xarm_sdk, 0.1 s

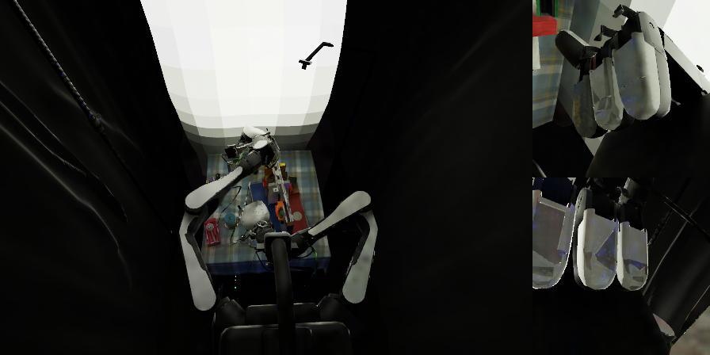R 263 75 181, -1 49 -87, -97 -23 -12, 68, tips 39 121 72, 43 30 86, 26 79 3, 39 82 -12, 57 74 -22. L 595 69 146, -9 -1 -100, 99 13 -9, 38, tips 22 -104 81, 24 -45 87, 19 -76 14, 35 -76 4, 52 -75 -7. Camera -126 46 1162, 52 -3 -85, -4 -100 1
right.set_servo_cartesian([262.7, 74.8, 181.3, -172.3, 28.3, -73.1])
right.set_gripper_position(621)
right.move_thumb(39.1, 121.3, 72.1)
right.move_index(43.2, 30.3, 86.4)
right.move_middle(25.8, 79.4, 3.4)
right.move_ring(39.1, 81.8, -12.1)
right.move_little(56.7, 73.6, -21.6)
left.set_servo_cartesian([595.4, 68.7, 146.2, -174.7, 0.0, 97.6])
left.set_gripper_position(345)
left.move_thumb(22.5, -104.3, 81.3)
left.move_index(23.6, -44.8, 86.5)
left.move_middle(18.8, -76.1, 14.4)
left.move_ring(35.1, -75.5, 3.6)
left.move_little(51.8, -74.9, -7.0)

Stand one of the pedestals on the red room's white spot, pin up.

right.set_servo_cartesian([265.0, 79.3, 152.4, -174.1, 26.1, -74.0])
right.set_gripper_position(599)
right.move_thumb(39.1, 121.0, 72.1)
right.move_index(43.2, 30.6, 86.4)
left.set_servo_cartesian([595.3, 68.5, 146.1, -174.7, 0.0, 97.5])
left.set_gripper_position(396)
left.move_thumb(22.5, -104.2, 81.3)
left.move_index(23.6, -45.0, 86.5)
